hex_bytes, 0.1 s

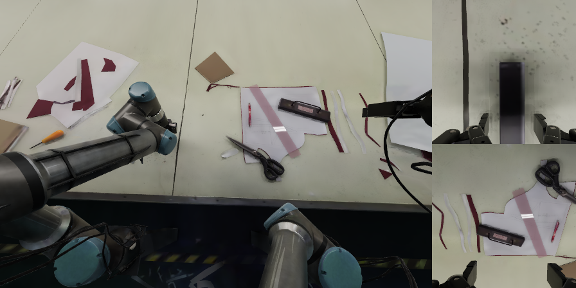R 405 362 240, 4 87 48, -100 2 4, 88. L -246 765 387, 0 100 0, -100 0 4, 60. Camera 782, 0 92 40, 100 0 0

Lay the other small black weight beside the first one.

8008008008008008000008028027B38008008004F9
